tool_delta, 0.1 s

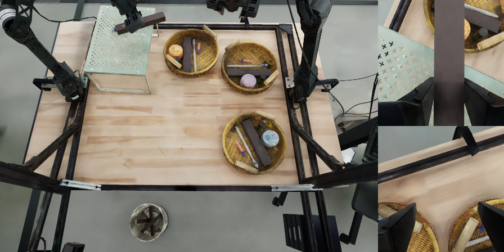R 170 685 719, 13 94 32, 95 -3 -30, 63. L -179 648 642, 35 93 12, 37 -2 -93, 27. Camera 854, 0 94 34, 100 0 0

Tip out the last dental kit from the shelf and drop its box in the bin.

R500500500500500500501 L554599532477503549495
